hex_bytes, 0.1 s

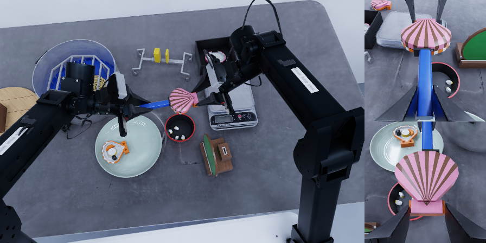R 32 626 346, -74 65 -17, -22 0 97, 38. L -107 621 316, 83 53 19, 22 -1 -97, 15. Camera 763, -2 92 40, 100 2 0

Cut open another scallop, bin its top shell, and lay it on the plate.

8057FD80A800800800FFF7B580076F800809805FFF
